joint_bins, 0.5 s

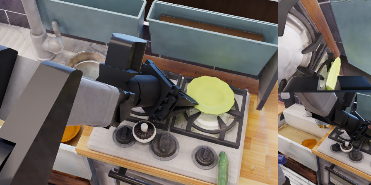R joints -4 96 38 17 28 -68, 361 -143 63, 62 -52 -58, 45 -37 81, 3. Camera -10 -146 628, 54 16 -83, 28 -96 0

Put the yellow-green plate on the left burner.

137 82 127 90 117 115 0
